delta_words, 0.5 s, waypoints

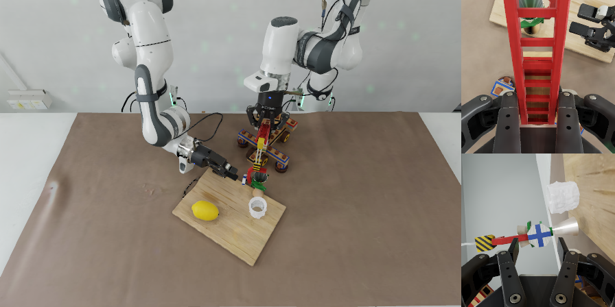R 19 791 488, 85 4 -52, 6 98 18, 56. L 115 677 573, -7 95 -32, -97 1 24, 32. Camera 897, 0 81 59, 100 -1 0

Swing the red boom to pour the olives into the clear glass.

R right 1 down 3 near 1 tipaway 1 cw 1 tipleft 1 open 1 L right 0 tipaway 0 close 32
